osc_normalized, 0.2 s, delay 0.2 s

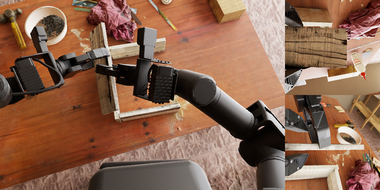R 423 122 203, 40 67 -63, 21 -73 -65, 49. L 470 145 181, 49 -64 -59, 6 -65 76, 87. Camera 150 -1 868, 27 2 -96, 0 -100 -2

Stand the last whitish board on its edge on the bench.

[-0.002, -0.001, -0.001, 0.000, 0.000, 0.000, 0.11, -0.002, 0.000, 0.002, 0.000, 0.000, 0.000, -0.25]
